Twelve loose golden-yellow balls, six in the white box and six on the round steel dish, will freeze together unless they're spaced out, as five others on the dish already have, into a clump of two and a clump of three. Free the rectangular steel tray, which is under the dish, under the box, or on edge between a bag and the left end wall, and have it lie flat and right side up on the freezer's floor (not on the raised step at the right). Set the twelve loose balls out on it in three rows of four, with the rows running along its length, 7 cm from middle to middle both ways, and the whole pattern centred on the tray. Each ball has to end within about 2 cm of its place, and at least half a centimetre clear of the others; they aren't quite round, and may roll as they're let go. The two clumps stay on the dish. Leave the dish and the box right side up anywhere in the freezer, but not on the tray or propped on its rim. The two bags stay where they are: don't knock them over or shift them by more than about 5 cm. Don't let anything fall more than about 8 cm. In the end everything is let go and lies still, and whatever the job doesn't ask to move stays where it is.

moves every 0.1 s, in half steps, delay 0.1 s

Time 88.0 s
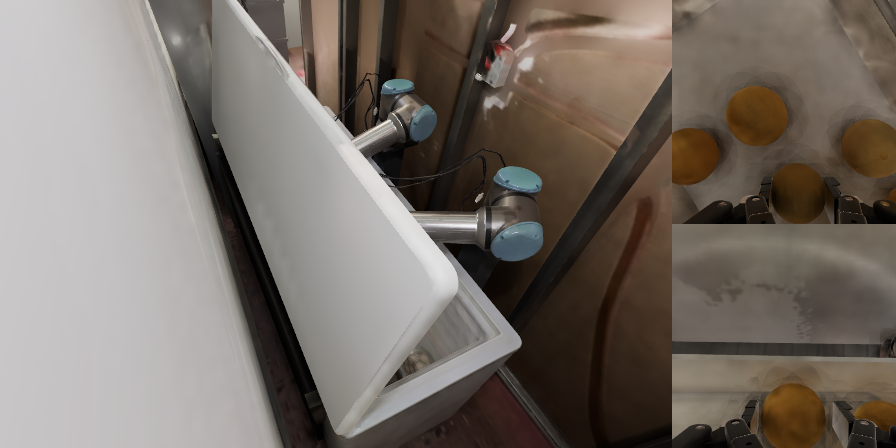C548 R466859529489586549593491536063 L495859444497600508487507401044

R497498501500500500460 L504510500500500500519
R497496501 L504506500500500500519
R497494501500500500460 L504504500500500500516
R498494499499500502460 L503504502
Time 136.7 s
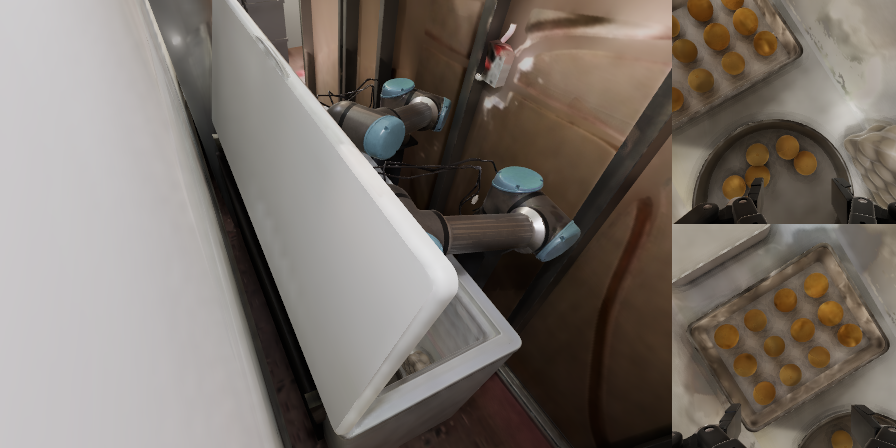C548 R502803434500600500599500486088 L534810384513598515599489486058

hold
hold
hold
hold
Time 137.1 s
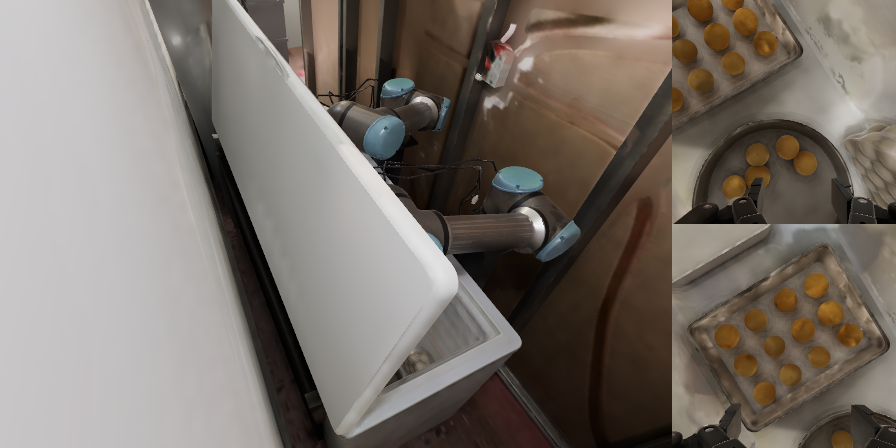C548 R501803434500600500599500486088 L534810384513598515599489486058

hold
hold
hold
hold
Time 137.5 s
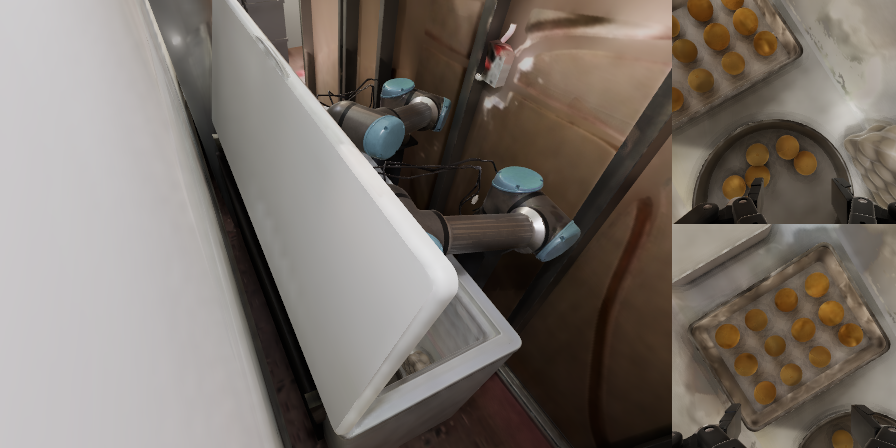C548 R501803434500600500599500486088 L534810384513598515599489486058

hold
hold
hold
hold
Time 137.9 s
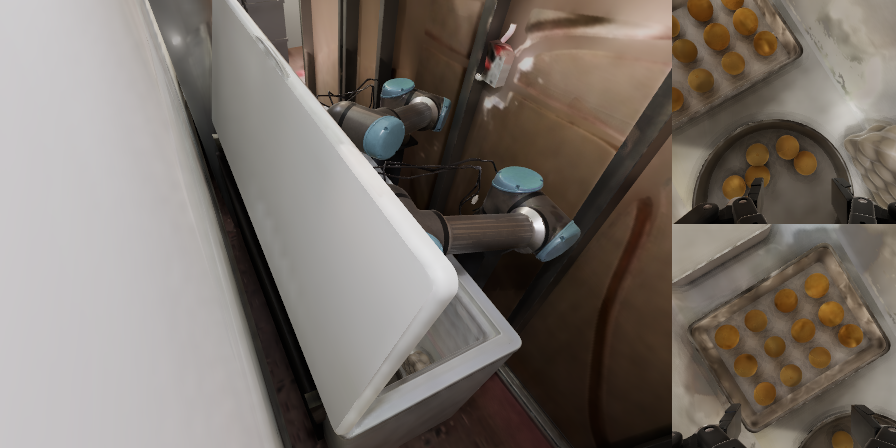C548 R501803434500600500599500487088 L534810384513598515599489486058

done
